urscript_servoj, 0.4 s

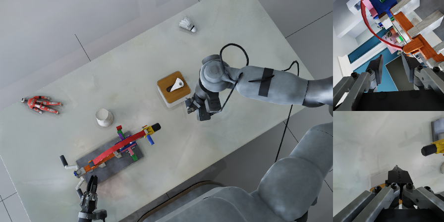R joints -7 23 -47 110 -24 31 -62, 358 -212 200, 2 26 -96, 25 93 26, 0. L joints 52 -29 60 -79 52 36 -64, 313 223 139, 80 -60 -2, 29 42 -86, 32. Camera 143 0 1365, 21 -12 -97, -48 -88 0
servoj([-0.1211, 0.3951, -0.8239, 1.9226, -0.4160, 0.5470, -1.0832]) # right
rq_move(255) # right
servoj([0.9074, -0.5064, 1.0398, -1.3760, 0.9080, 0.6357, -1.1116]) # left
rq_move(175) # left

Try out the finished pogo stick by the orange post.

servoj([-0.0805, 0.3628, -0.8774, 1.8618, -0.4045, 0.5975, -1.0636]) # right
servoj([1.0542, -0.5919, 0.9117, -1.3795, 0.8259, 0.6366, -1.1391]) # left
rq_move(174) # left
